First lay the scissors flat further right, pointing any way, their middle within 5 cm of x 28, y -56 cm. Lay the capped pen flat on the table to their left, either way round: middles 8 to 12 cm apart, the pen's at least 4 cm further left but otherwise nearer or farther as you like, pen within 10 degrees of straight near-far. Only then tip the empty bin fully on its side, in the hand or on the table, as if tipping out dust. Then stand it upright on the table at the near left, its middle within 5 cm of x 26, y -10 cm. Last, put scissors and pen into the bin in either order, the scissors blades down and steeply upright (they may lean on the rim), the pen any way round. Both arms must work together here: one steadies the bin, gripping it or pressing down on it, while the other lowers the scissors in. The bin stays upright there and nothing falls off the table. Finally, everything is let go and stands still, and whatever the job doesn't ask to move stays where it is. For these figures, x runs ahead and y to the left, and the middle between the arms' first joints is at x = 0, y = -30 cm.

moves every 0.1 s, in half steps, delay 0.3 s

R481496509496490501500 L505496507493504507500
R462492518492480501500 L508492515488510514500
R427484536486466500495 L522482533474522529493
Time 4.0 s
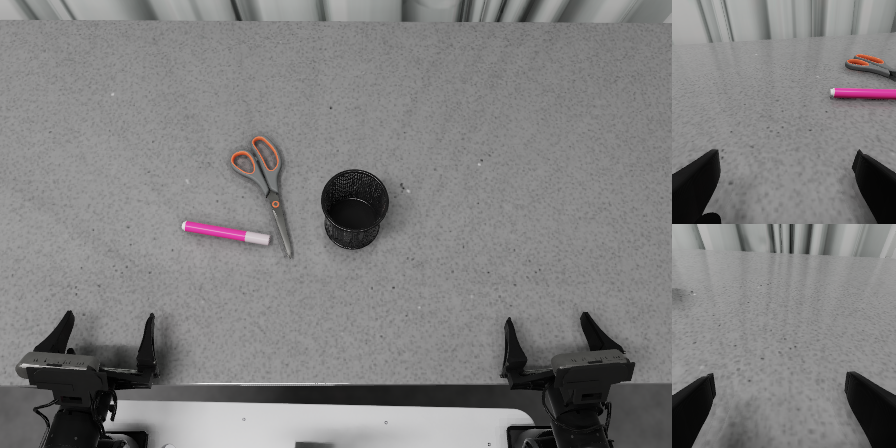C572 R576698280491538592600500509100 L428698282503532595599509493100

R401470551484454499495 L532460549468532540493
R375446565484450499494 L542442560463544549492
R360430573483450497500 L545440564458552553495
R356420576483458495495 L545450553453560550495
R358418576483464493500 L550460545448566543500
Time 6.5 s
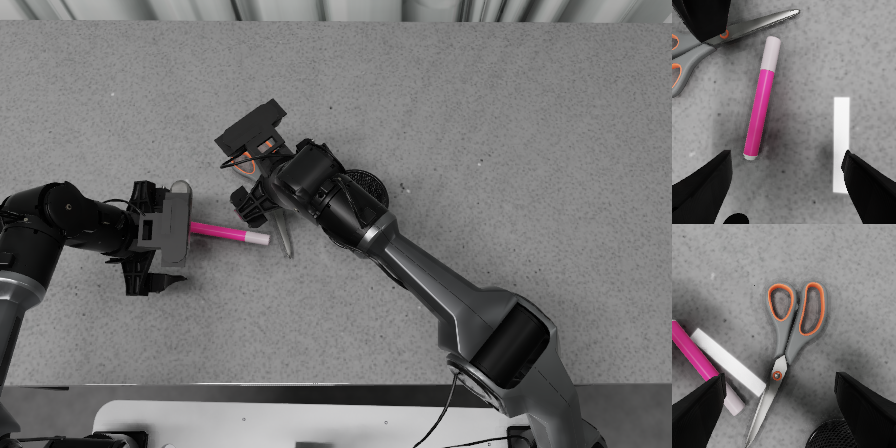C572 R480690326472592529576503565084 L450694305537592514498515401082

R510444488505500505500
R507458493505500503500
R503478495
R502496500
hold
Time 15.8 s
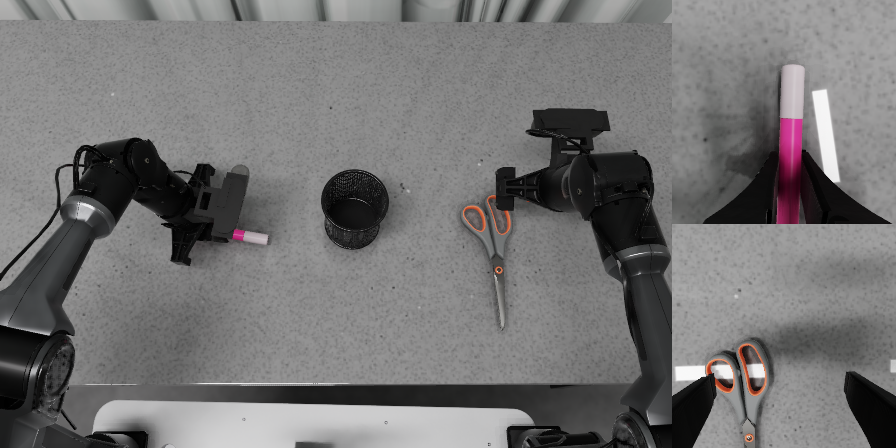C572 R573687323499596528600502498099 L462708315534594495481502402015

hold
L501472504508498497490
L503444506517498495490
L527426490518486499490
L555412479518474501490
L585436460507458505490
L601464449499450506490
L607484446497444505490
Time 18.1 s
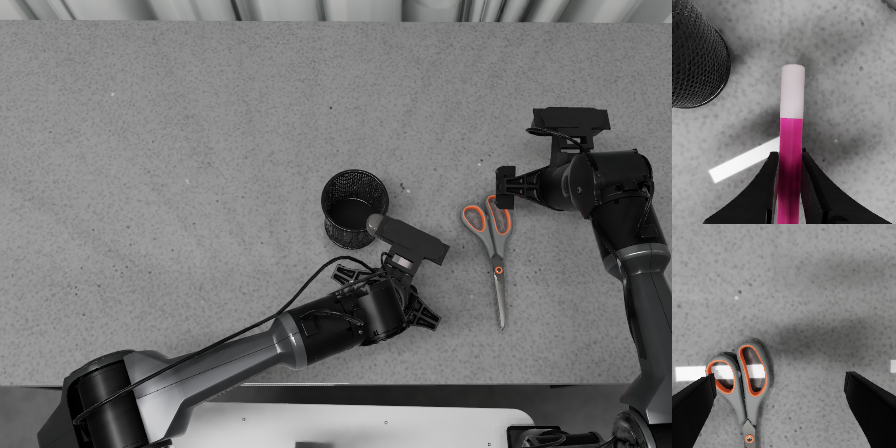C572 R573686324499596528600502498099 L525699292515595528591498459015

L541498528512478486490
L528488522512492488490
L523460518514500486519
L523450518514502484519
L523450518514504484514
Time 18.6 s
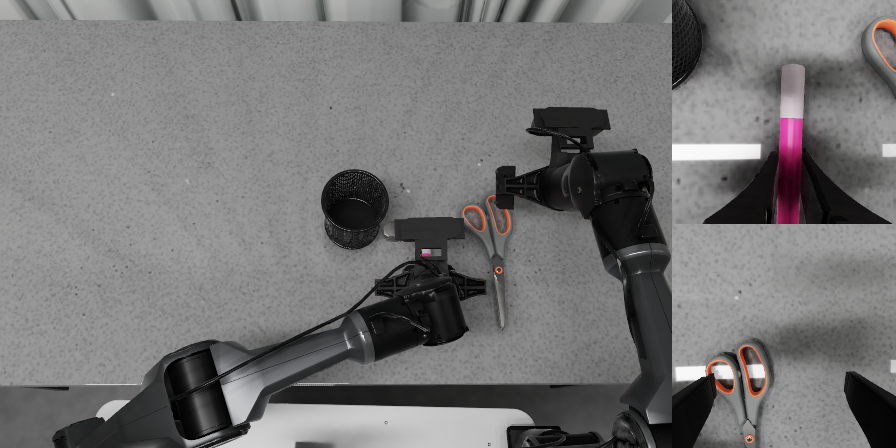C572 R573686324499596528600502498099 L537708298510593536600490499015

L521452517514504486500
L519452517514502486500
L519452517514502486500
L516454514512502488500
L514456510509502490500
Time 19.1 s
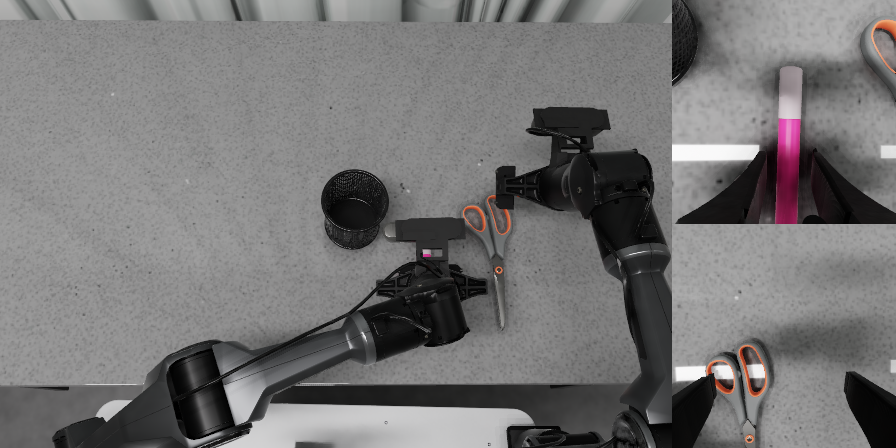C572 R573686324499596528600502498099 L538708298511592537599489499032

L511458504507500491500
L506442501506502489506
L500426500506502485506
L488398498513526478512
L477378496520550474509
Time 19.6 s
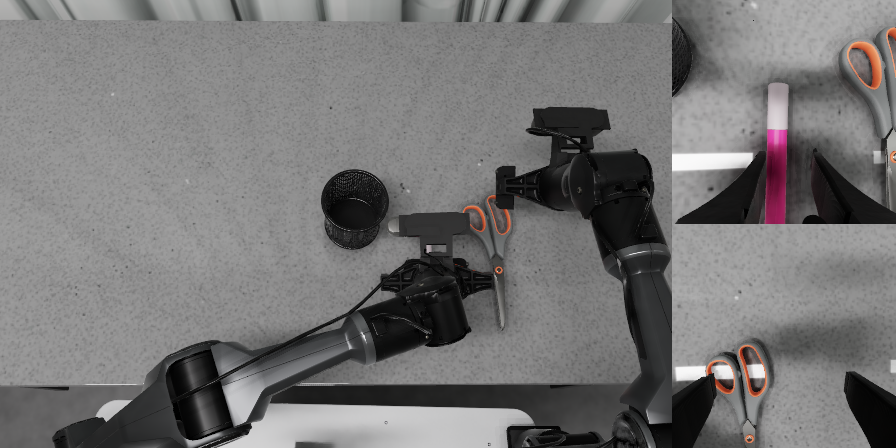C572 R573686324499596528600502498099 L540704300514590541599485498033

L465374498534570472515
L458378503544580469511
L452382506558576470515
L455382509568568469510
L454376514580556471515
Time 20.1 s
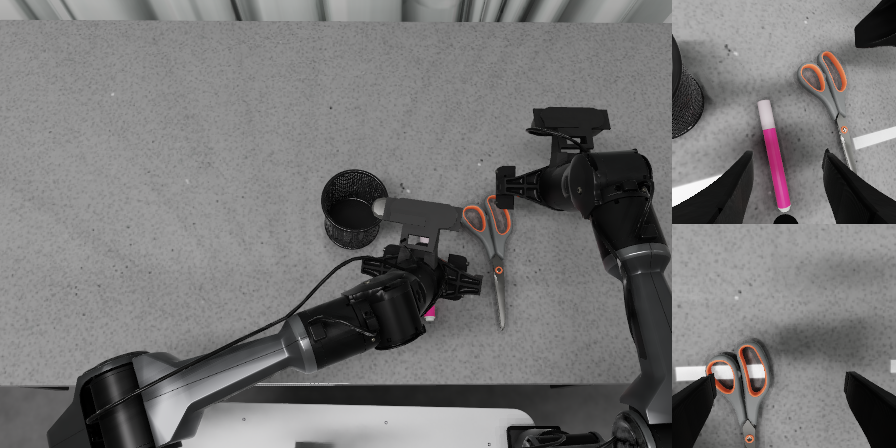C572 R573686324499596528600502498099 L535685299537582544592475469053

L454372518586546470510
L432422527577526475518
L410472535566508479514
L403530540540490483516
L409558539522482486510
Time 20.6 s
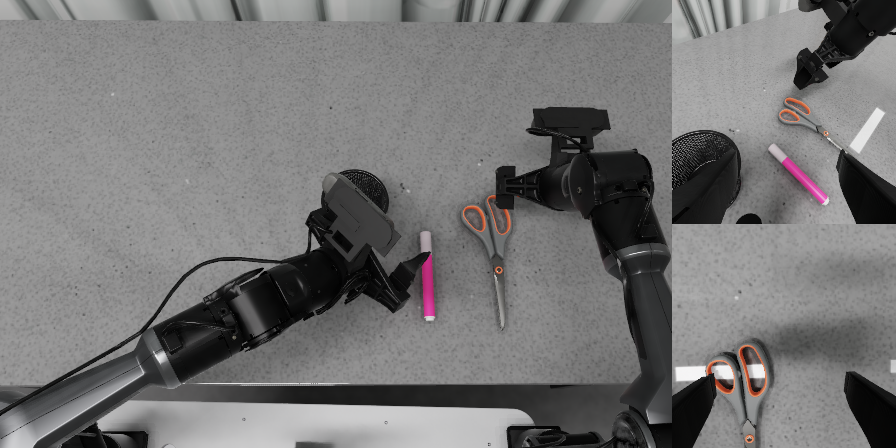C572 R573686324499596528600502498099 L522663301568552551564491424077

L432552533512482486509
L452536530508484487500
L478510526506488485500
L495492521504492485500
L505484519502494486500
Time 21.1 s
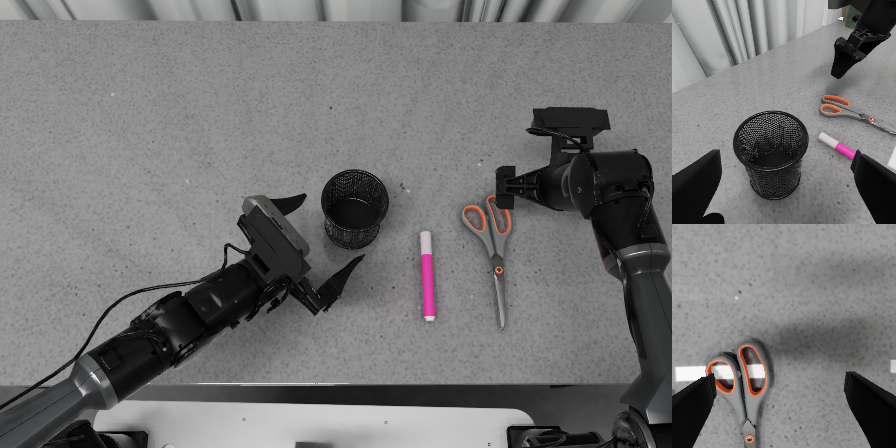C572 R573686324499596528600502498099 L501673305567539563566507425099

L507484519502494486500
L507486519502494486500
L507486519502496488500
L507488517502496489500
L506494511501498494500
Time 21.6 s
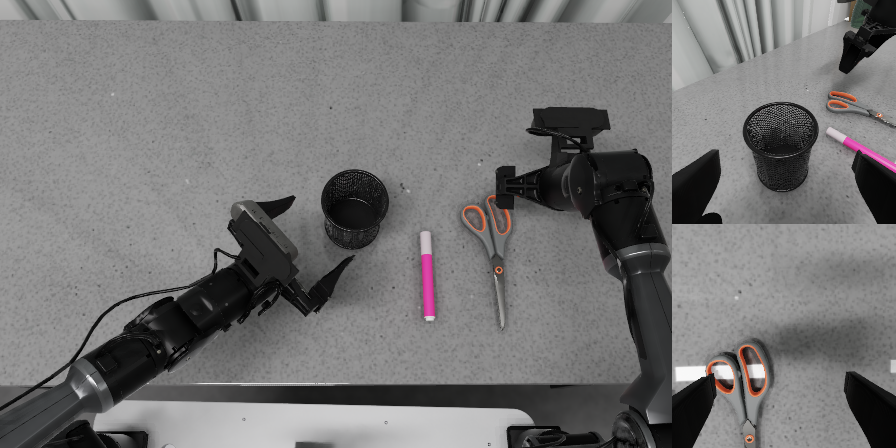C572 R573686324499596528600502498099 L499674306567538564567507426100

L505496507
L505496503
L502498502
hold
hold
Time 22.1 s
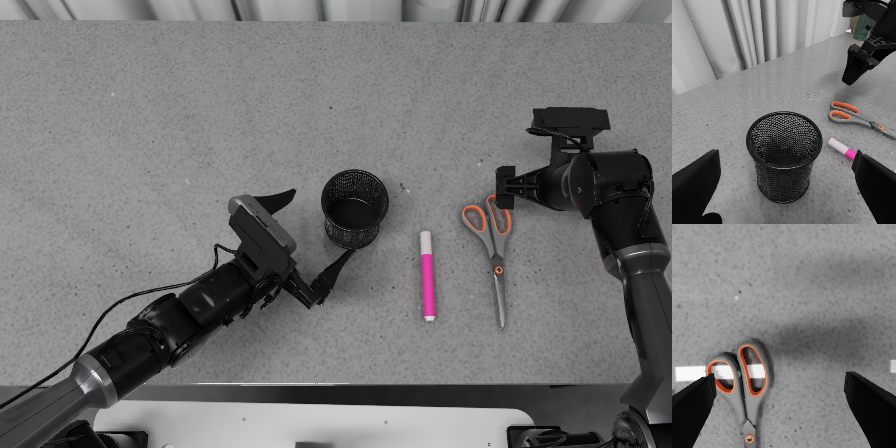C572 R573686324499596528600502498099 L500673308567534566569504428100

hold
L510520511500500498500
L520542521501498496500
L532566533501498494500
L535582539501498494500
L537588543501498494500
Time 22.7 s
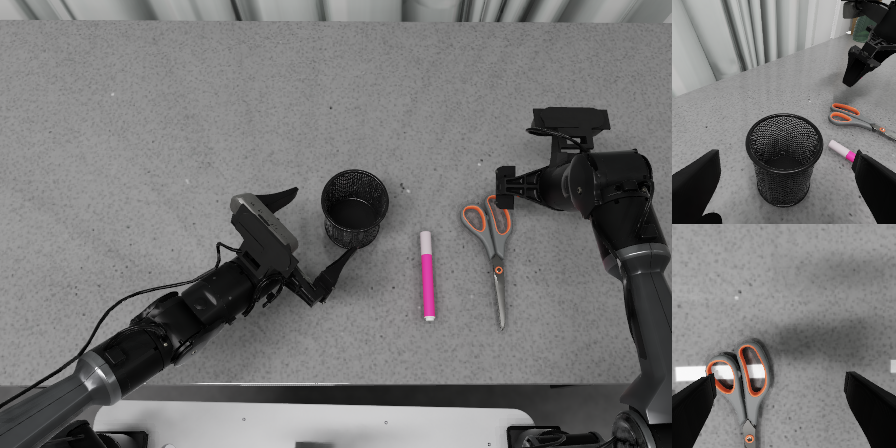C572 R573686324499596528600502498099 L501674309567533566569504428100

L537584543503496491500
L532566535503496491500
L527546532505496491500
L516516522505498493460
L506494511505498495460
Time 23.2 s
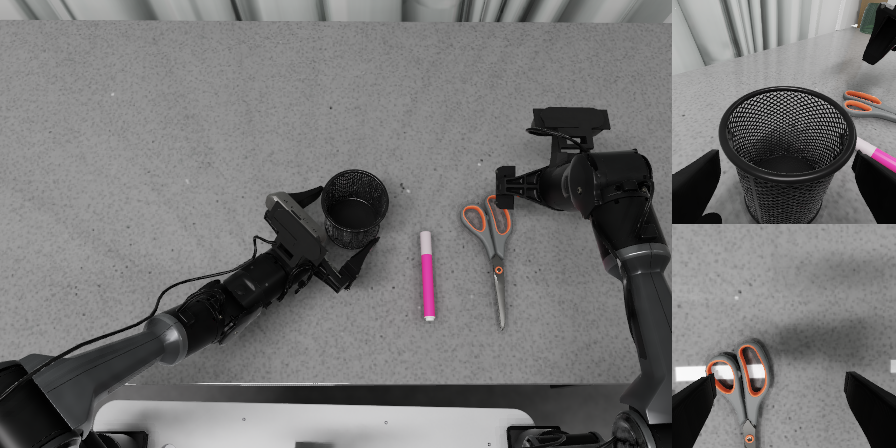C572 R573686324499596528600502498099 L509693317567532567570502429100

L499482504503500495460
L498482500503500495460
L498480500503500495460
L500480498504500497460
L500482498
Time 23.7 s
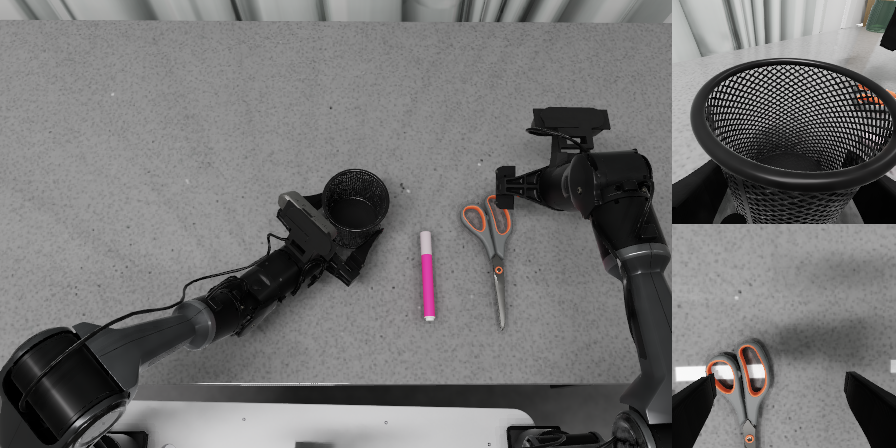C572 R573686324499596528600502498099 L512699321567530568571501429084

L500484498
L498486498
L498490500
L498496500
hold
hold
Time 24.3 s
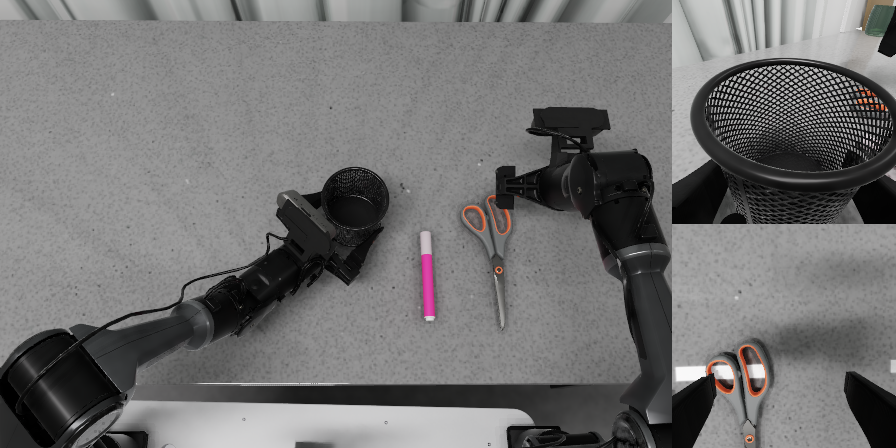C572 R573686324499596528600502498099 L512698321567529568571501430084

hold
L500470500500500498490
L500438500501498494490
L481430497475488470490
L463436494449480448490
L445464489425472427490
L437490486414468421490
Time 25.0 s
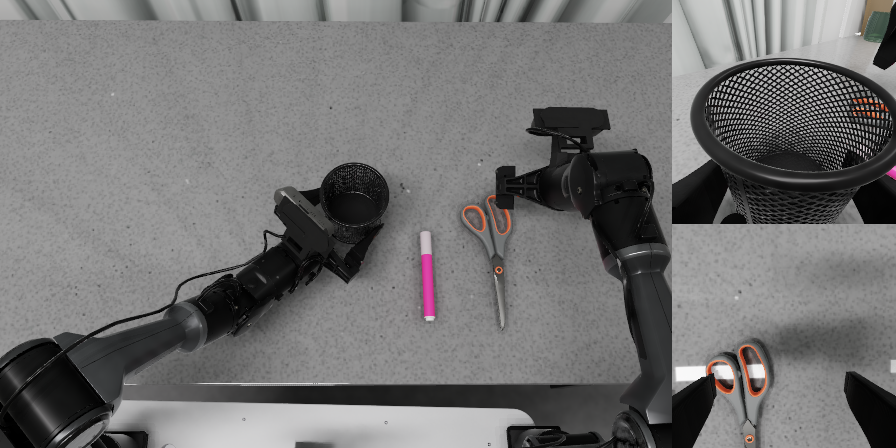C572 R573686324499596528600502498099 L511692320568527569572499430084

L436506482412468417490
L438510482414466417490
L438510482415466415490
L439510484415466415490
L437510486417464414490
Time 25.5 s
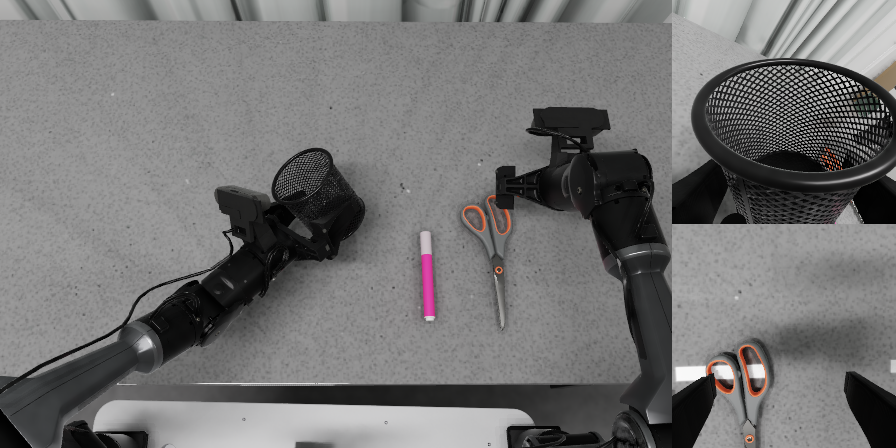C572 R573686324499596528600502498099 L500682318565527571566434464084

L441512487419464416490
L456516489436472433490
L466520491451478449490
L481524497470488475490
L492524499482496491490
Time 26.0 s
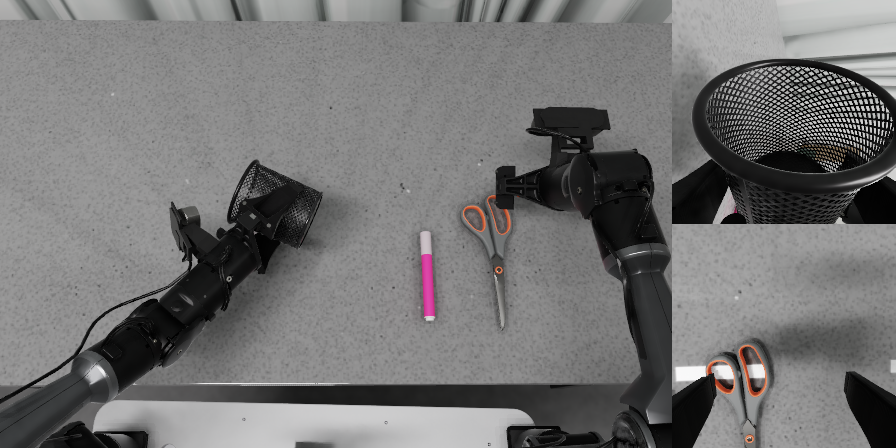C572 R573686324499596528600502498099 L487679315561527575514404523084

L498526502490498502490
L502526502493500505490
L491532497508504527490
L477536494522508545490
L458540489543514576490
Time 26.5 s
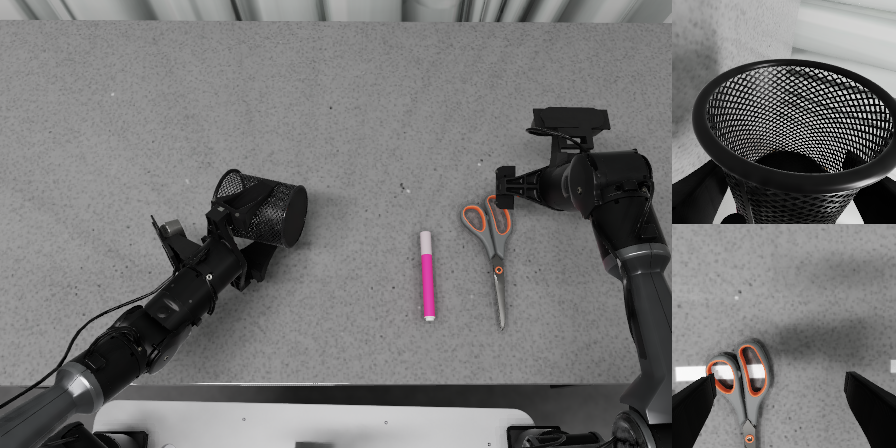C572 R573686324499596528600502498099 L483678315559526576493407537084

L443540485558516598490
L436540482567520615490
L432540483569522623490
L431536485567522623490
L431536485563520624490
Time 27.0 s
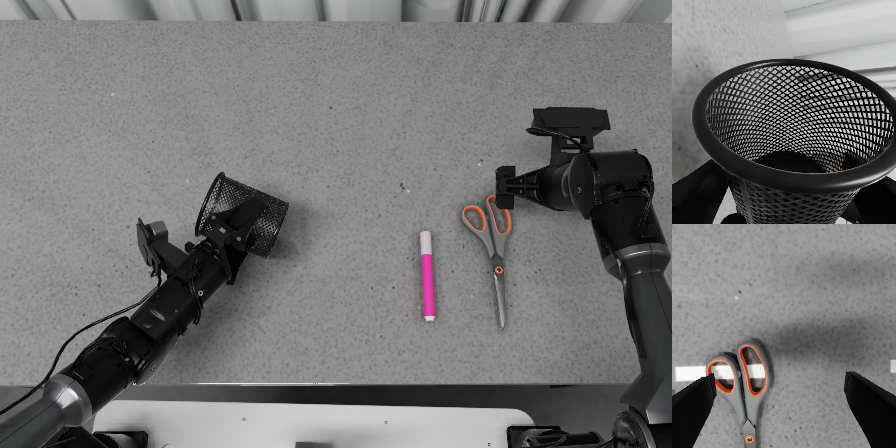C572 R573686324499596528600502498099 L475683312554531578534407513084

R485512492494498501500 L432542483557520626490
R471526484486496502500 L432548483553520627490
R451546472476494502500 L449572486533514592490
R439562461465494500500 L470592489517508556490
R445560460467496499500 L489580494504504526490
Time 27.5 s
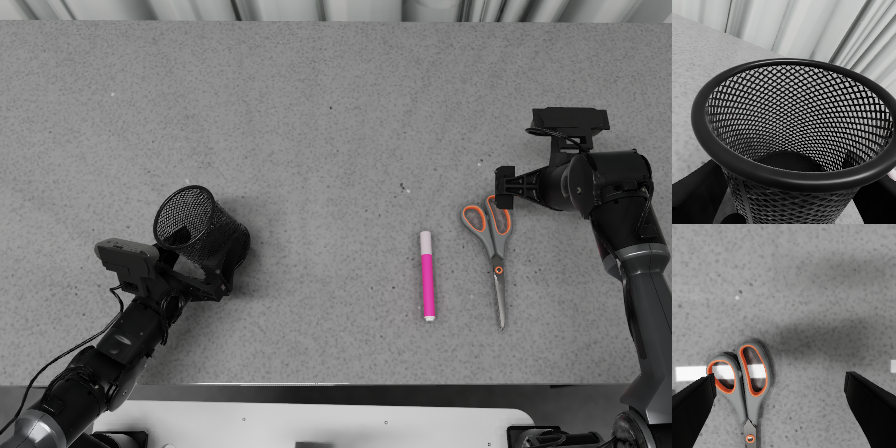C572 R572687323498596528600502499099 L461688308541532585589466470084

R456550465473498498500 L498562498500502512490
R478532475484498499500 L498542500497502507518
R491520483489500498500 L498534500493500505518
R500514488491500497500 L500530498490500504515
R502512488492502499500 L501532496490502504500
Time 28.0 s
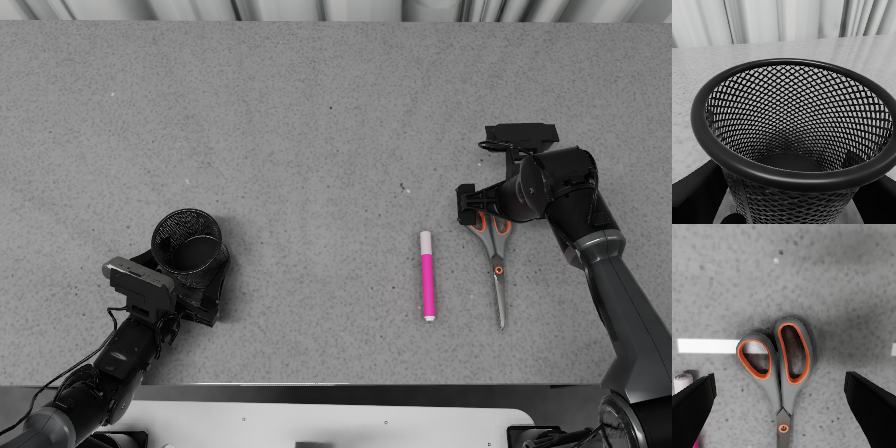C572 R561695319497599513600503503099 L455699305536533588592501462084

R504510489492502499500 L500520498498500500500
R504510489494500499500 L500508498506500497500
R502508489494500499500 L500500498510500496500
R501506492 L500500498510500496500
R501504496 L500510498
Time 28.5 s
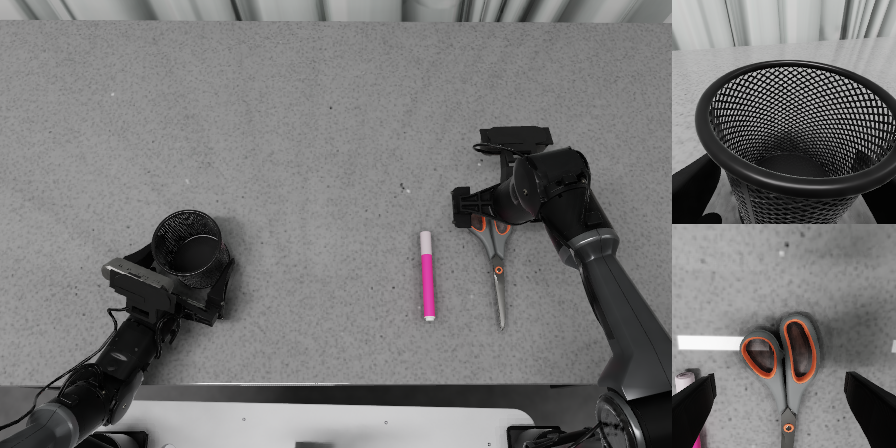C572 R560696318497599511600502503099 L455698306536530589593501462100

L500518500
L500524500492500503500
L500528500490500504500
L500528500490500504500
L500528500490500504500
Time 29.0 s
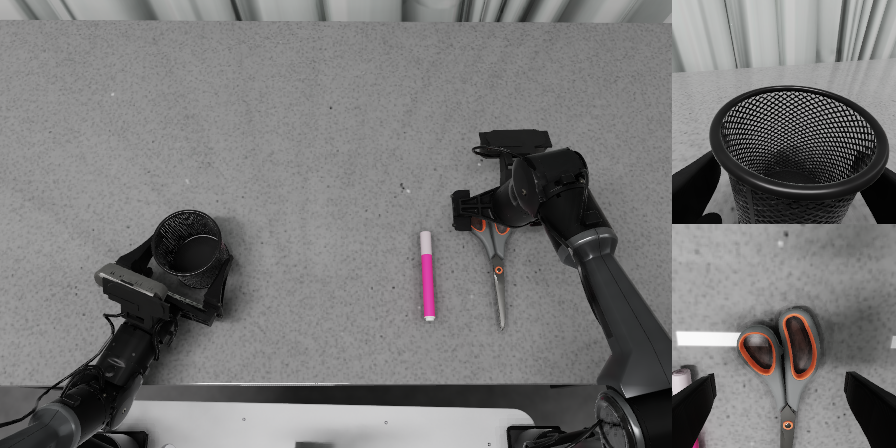C572 R561697317498600509600502503099 L455694306537520591593501462100

L500522498492500503500
L500514498
L500508498
L500506500
hold
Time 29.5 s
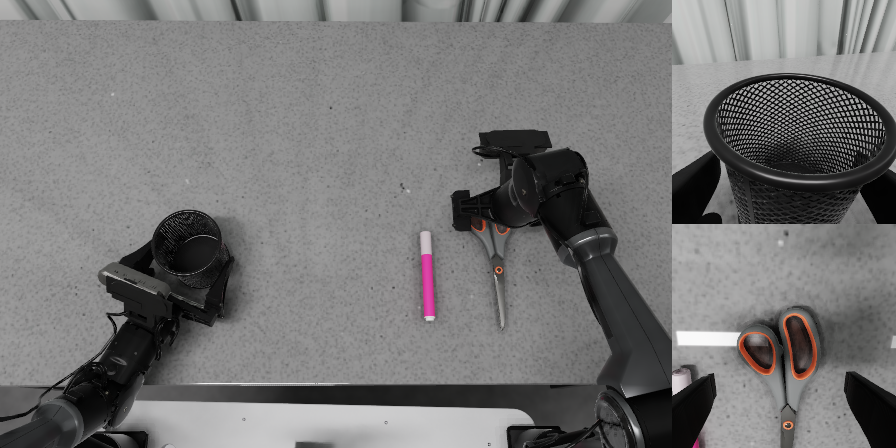C572 R560697317498600509600502503099 L455697306536524590593501462100

hold
hold
hold
R499520508
R499540516498500498500
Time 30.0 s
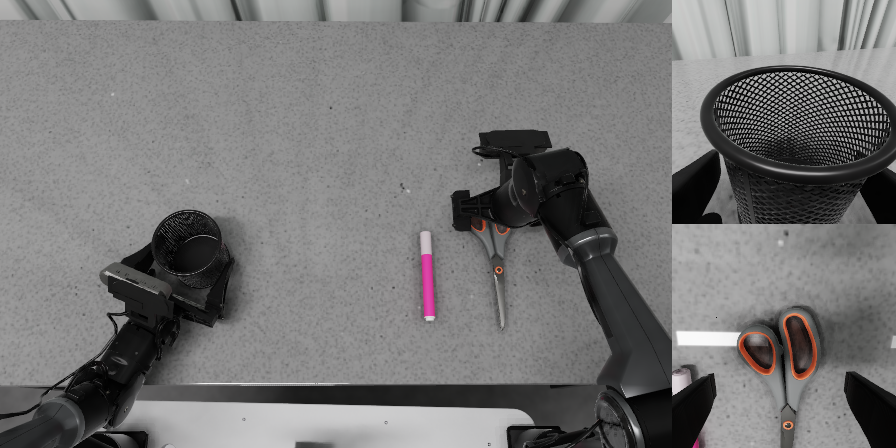C572 R560697317498600509600502503099 L455698306536525590593501463100

R500552522496500499500
R498554527
R499540520
R498528514
R500512510504500501460
R499504508504502499460
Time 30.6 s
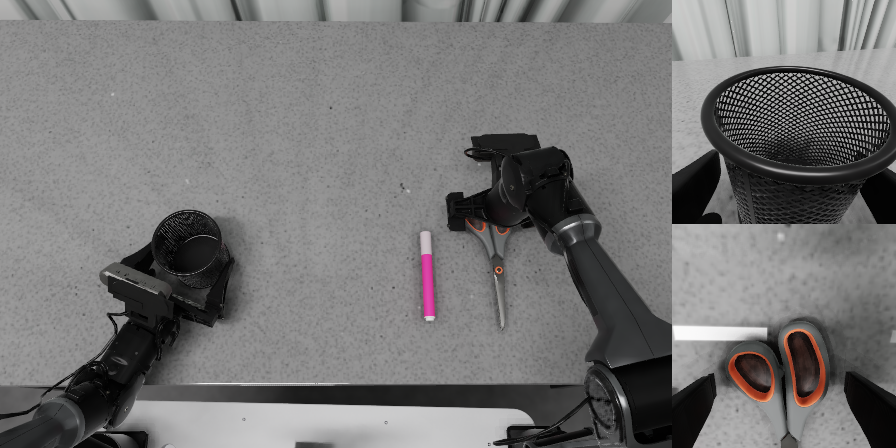C572 R561705319499600505600501503099 L455698306536525590593501463100

R501504504502502500460
R499504504502500500460
R498504502502500500460
R498504502502500500460
R499504504
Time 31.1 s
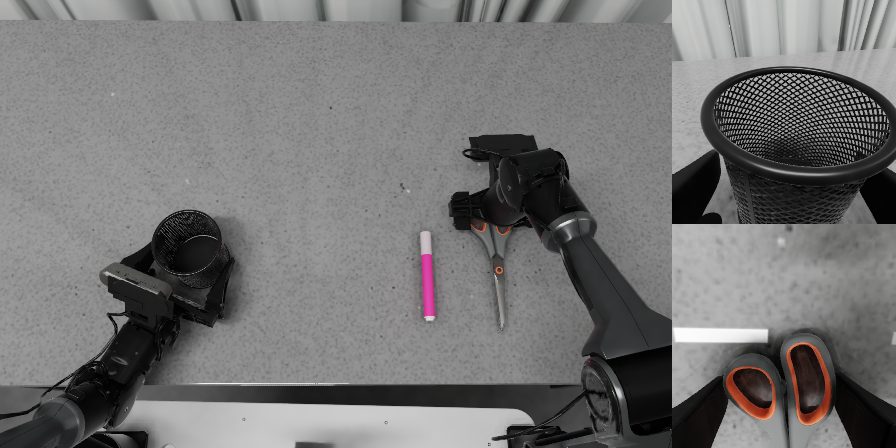C572 R560707320498600506600502502078 L455698306536525590593501463100

R498504502
R498504502
R498502502
R498502502
R498504502
R498504502
R498504502
R497474505506500501490
R497444507512500502490
R469402507527490506490
R440362506540482510490
R393356503551466516490
R362368498556456519490
R344382497556452523490
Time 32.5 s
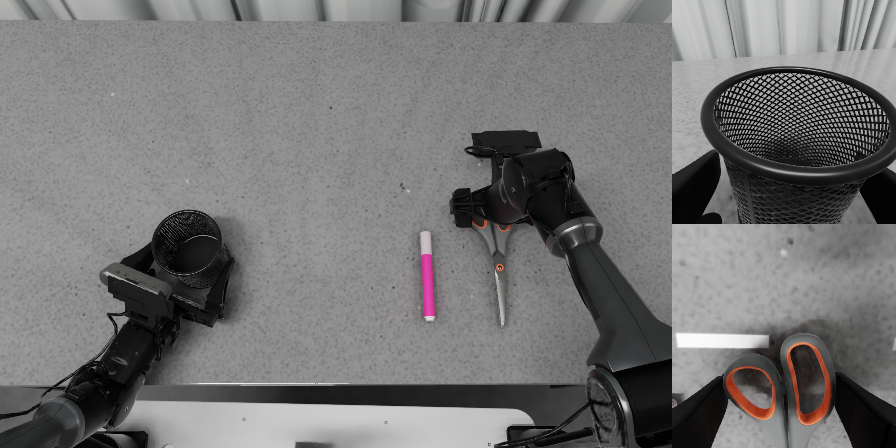C572 R559701320496599512600503504078 L455698306536525590593501463100

R336384498557452527490
R335380496558454533490
R333372497559454537490
R333360495562456543490
R331352493560458547490
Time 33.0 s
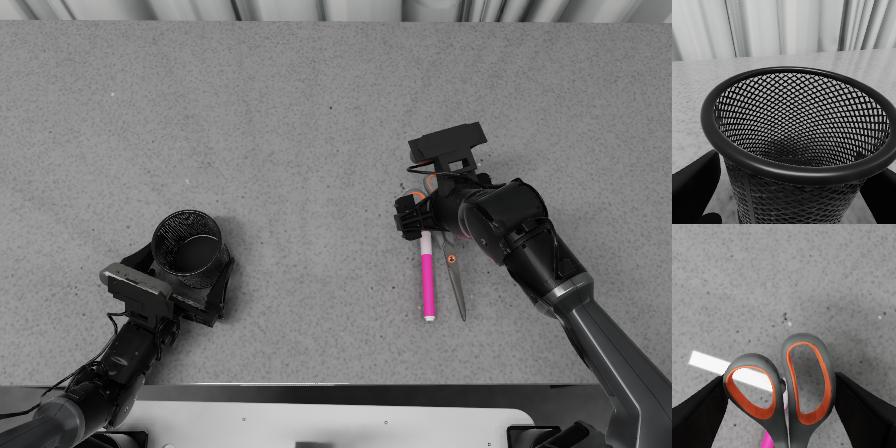C572 R531682317477590536593509535078 L455698306536525590593501463100

R332344489559462551490 L500500500500500500460
R334338487557464553490 L500500500500500500460
R335336484554468556490 L500500500500500500460
R339334482552470558490 L500500500500500500460
R349330478551472563490 L500500500500500500460
